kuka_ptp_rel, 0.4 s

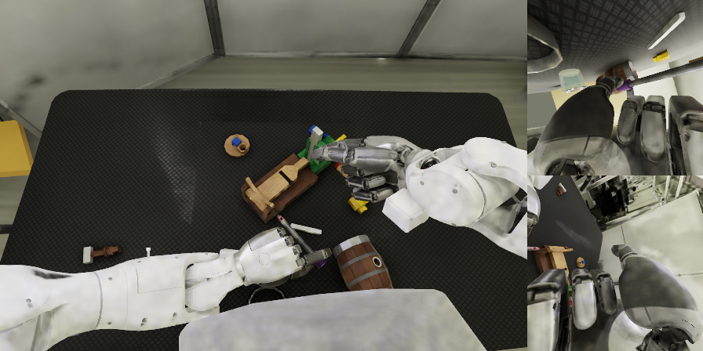R joints 111 -56 -24 113 15 -21 -29, 452 -33 271, 6 97 -22, -46 23 86, 32, tips -42 -77 199, -38 -114 199, -18 -77 99, 1 -78 93, 19 -85 82. L joints 66 -38 -24 94 -146 -45 -20, 334 -50 65, 26 -70 -66, 48 -51 72, 16, tips -43 86 193, -43 110 195, -21 74 101, -1 77 95, 18 83 84. Camera 176 52 786, 42 0 -91, 1 -100 0

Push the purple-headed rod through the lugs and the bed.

R: GRIP(34.5)
L: PTP_REL {A1 -2.77, A2 -0.33, A3 2.82, A4 -2.21, A5 -0.06, A6 -0.74, A7 2.77}
L: GRIP(0.0)
